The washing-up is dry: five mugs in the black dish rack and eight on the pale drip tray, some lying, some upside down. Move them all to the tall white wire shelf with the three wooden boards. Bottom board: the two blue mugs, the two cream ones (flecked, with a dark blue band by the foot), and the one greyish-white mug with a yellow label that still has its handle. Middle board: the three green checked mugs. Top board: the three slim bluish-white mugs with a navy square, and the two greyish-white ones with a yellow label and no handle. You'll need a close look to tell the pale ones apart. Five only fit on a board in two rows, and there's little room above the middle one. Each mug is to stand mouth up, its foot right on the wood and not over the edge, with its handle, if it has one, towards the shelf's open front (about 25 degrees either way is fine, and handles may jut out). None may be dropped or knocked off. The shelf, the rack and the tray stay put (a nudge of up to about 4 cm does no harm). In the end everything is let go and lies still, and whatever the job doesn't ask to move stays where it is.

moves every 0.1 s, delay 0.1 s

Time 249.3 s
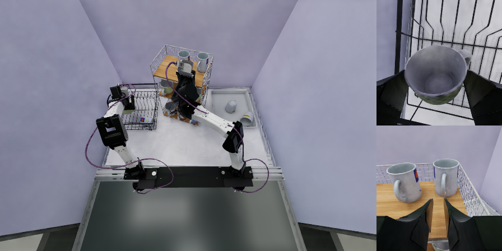C560 R500615400534479592594502466020 L380704412479573565598517513085

R458513490502478494500 L536451505513517494490
R458514487501477495500 L541453501514518493490
R460515484501476496500 L545459498513520493490
R464516484500478496500 L543466497512519493490
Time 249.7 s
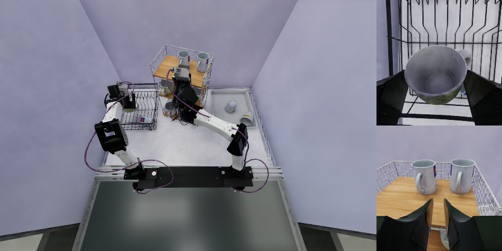C560 R492616396516476596599500483020 L388696410493569572600508502085

R465519482499477497538 L546466496513520493490
R466522481499476497538 L548465494514520492490
R468525483498477497528 L544466495514519493490
R470530481497477497500 L546463495516520493490
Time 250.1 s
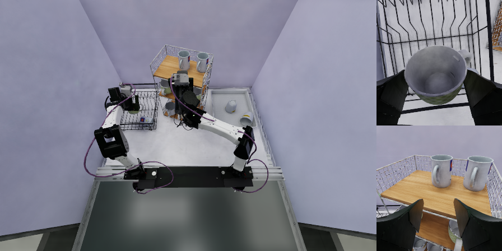C560 R486618390497476597600498503057 L400693404509567574599499488085

R472532480495476498500 L546462494517520493490
R475533481495478498500 L544465495517519493490
R477537480493477499500 L546463494518520492490
R479540479492477499500 L547462494519521492490
